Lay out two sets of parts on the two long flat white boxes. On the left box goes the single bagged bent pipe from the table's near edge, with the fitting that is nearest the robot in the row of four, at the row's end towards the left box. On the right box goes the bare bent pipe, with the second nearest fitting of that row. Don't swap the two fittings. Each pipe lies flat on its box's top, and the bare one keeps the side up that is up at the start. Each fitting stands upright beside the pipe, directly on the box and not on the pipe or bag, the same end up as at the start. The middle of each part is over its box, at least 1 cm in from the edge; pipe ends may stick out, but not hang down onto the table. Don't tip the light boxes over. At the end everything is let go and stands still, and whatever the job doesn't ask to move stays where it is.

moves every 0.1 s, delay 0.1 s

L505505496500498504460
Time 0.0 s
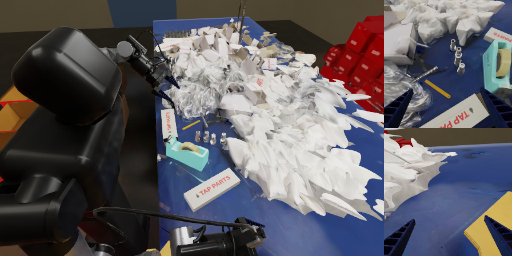C544 R560672295594528520521499402104e431666274 L478641449577558475468502405103e365598441

L510511492501495509460
L517518484502493515460
L522524479502492520479
L523527474502492522491
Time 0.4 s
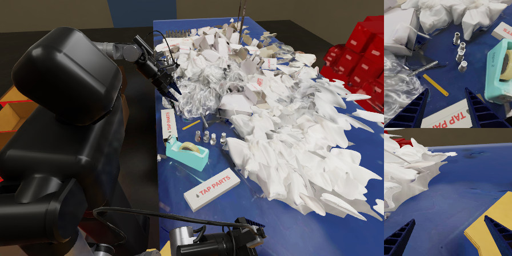C544 R560672295594528520521499402104e431666274 L483645446572568482477499403057e370588446

L524528475502490523500
L527530475502490524500e593486530
L529531475503489525500e603503524
L527529478503490522500
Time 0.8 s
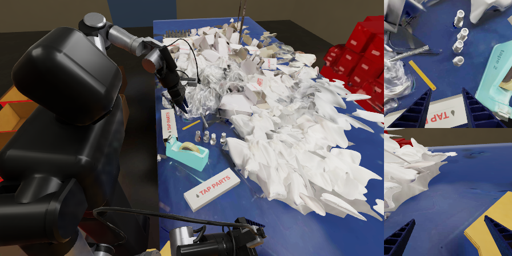C544 R560672295594528520521499402104e431666274 L492657436546588493494495400048e402573459

L525528482502490521500
L520526487501490518500
L516522490501492514500
L510516495501495509500
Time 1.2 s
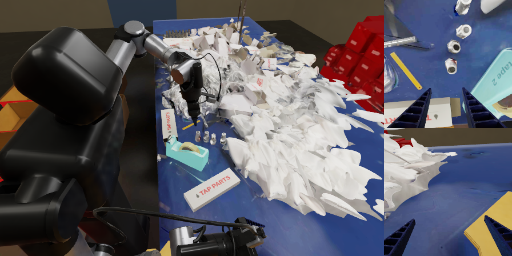C544 R560672295594528520521499402104e431666274 L503670427515599501511499401048e440581459

L506511497500497504500
L502505500
L500502500
hold
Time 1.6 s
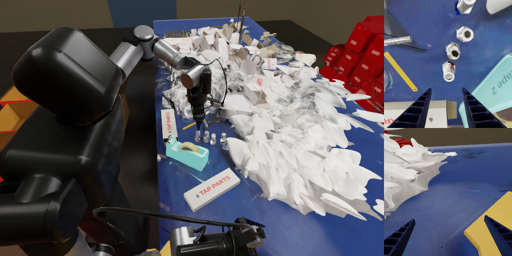C544 R560672295594528520521499402104e431666274 L505674426509600502514500401048e448584457

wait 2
L500510498
L500520497
L499525498
L500526500
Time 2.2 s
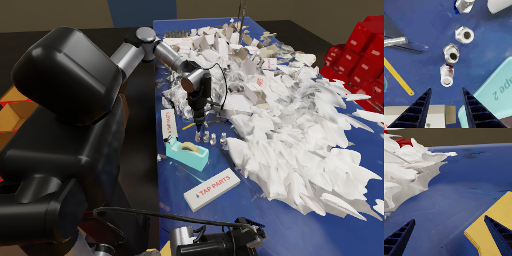C544 R560672295594528520521499402104e431666274 L505679425509600501514500401048e450585456

L500523500
L499519501
L499513501
L499510501
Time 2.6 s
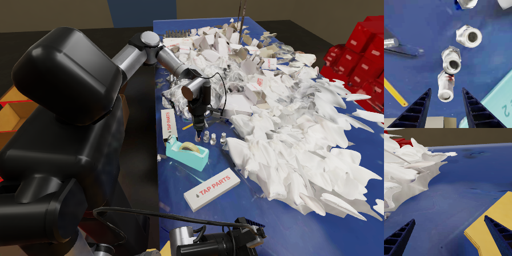C544 R560672295594528520521499402104e431666274 L505688425509600501514500401048e452589456

L500505500501500500461
L500502501501500500461
L500500500500500500476
L500500500500500500490
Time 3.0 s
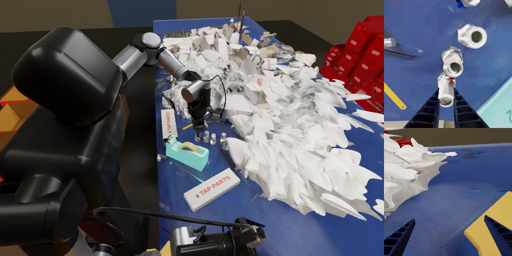C544 R560672295594528520521499402104e431666274 L505690425508600502514501401020e453590455

L500500500500500500490
L500500500500500500490
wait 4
L500490500
L500480500
L500465500500492499490
L497455500500484499490
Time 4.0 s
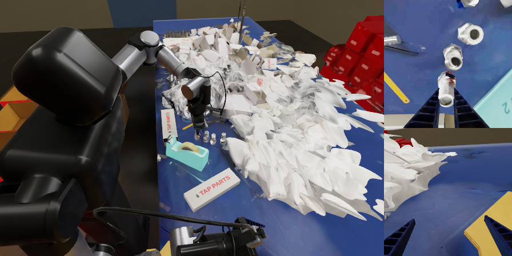C544 R560672295594528520521499402104e431666274 L504684425507600502518501402020e450587456

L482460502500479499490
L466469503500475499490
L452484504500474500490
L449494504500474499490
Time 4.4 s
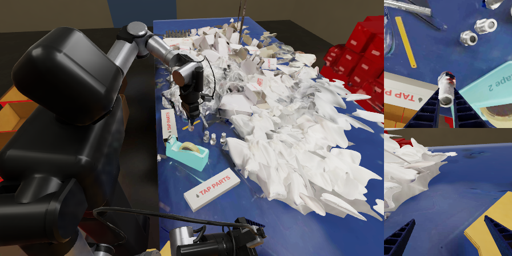C544 R560672295594528520521499402104e431666274 L494670427507600505551501414019e440580459

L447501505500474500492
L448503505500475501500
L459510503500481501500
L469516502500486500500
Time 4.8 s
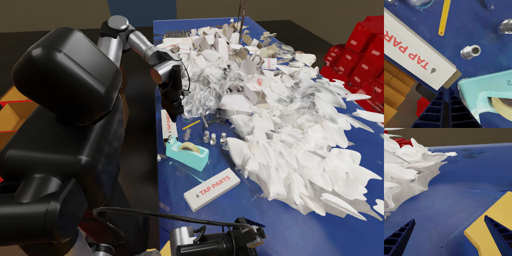C544 R560672295594528520521499402104e431666274 L474670429505600507580500440008e423576461

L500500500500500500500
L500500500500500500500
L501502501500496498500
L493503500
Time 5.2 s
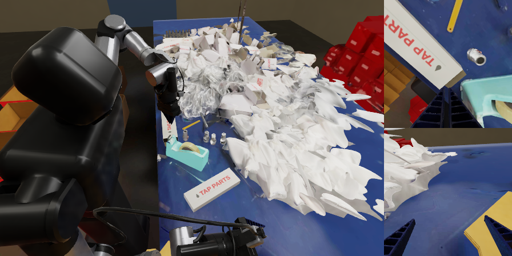C544 R560672295594528520521499402104e431666274 L470672429505600507584500446008e420575461

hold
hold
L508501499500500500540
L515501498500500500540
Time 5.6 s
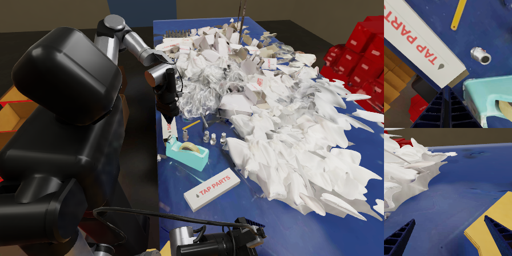C544 R560672295594528520521499402104e431666274 L470673429504600507584500446015e420576461

L527501497500499500525
L535501495500499499506
L534502495
L529502497501499500500
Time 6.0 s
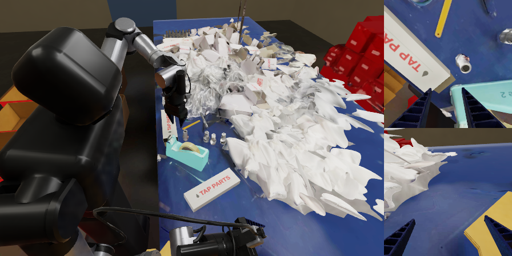C544 R560672295594528520521499402104e431666274 L481674427504600507585500447047e430578461

L521502498
L515501498
L508500499
L503499500
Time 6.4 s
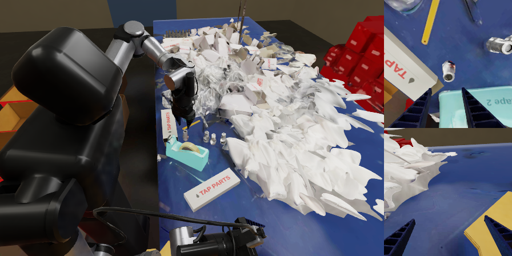C544 R560672295594528520521499402104e431666274 L488675426504600508585501447047e438580460

hold
hold
L501508500
L501517501
L499524501
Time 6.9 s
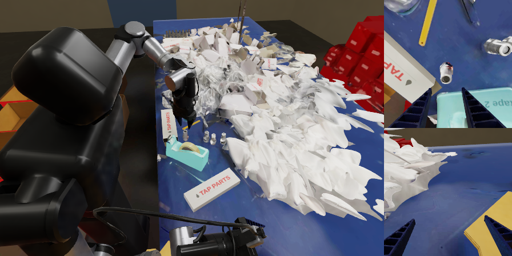C544 R560672295594528520521499402104e431666274 L489677426505600508585500447047e439581460

L499525501
L499522501
L499519501
L499513501
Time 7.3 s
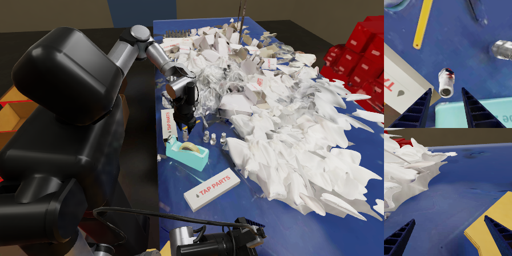C544 R560672295594528520521499402104e431666274 L489686427505600508585500447047e442584460

L498509501
L500505501500500500462
L500503500500500500462
L500501500500500500476
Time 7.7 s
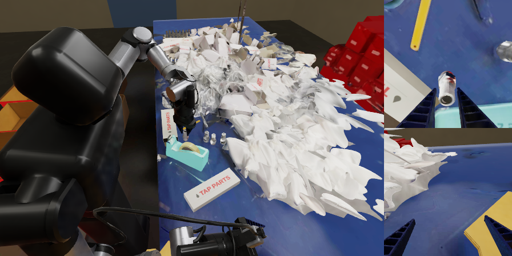C544 R560672295594528520521499402104e431666274 L489689427504600508585500447026e443585459

L500501500500500500490
L500501500500500500490
L499501500500500500490
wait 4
L500493500
L500484500
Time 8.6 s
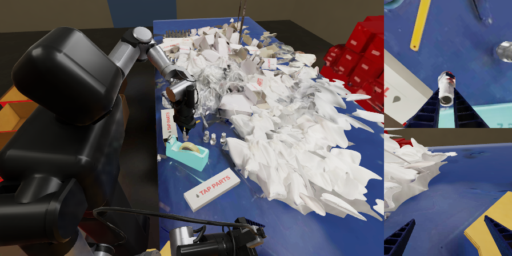C544 R560672295594528520521499402104e431666274 L488689427504600508585501447020e442585460

L501470500
L501461500
L487459502
L473461503
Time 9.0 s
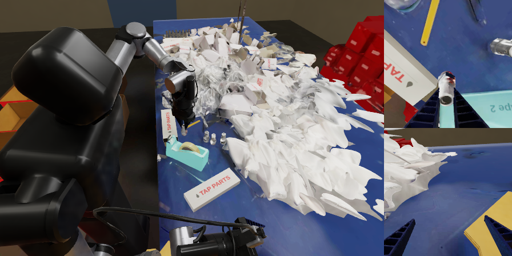C544 R560672295594528520521499402104e431666274 L486677427504600508585501448020e437581460

L463479504
L461495504
L467508503
L476515502
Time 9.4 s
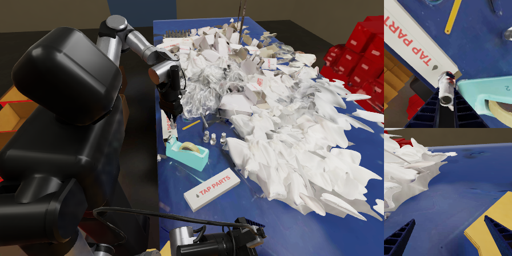C544 R560672295594528520521499402104e431666274 L472670429505600508585500448020e422576461

L487514501
L494511501
L499506500
L499502500
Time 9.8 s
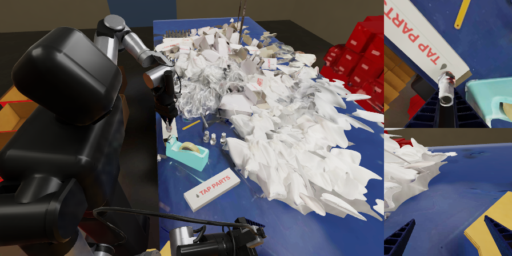C544 R560672295594528520521499402104e431666274 L467675430505600508585500447020e418575461

hold
hold
L501505500
L501509500
L500510500
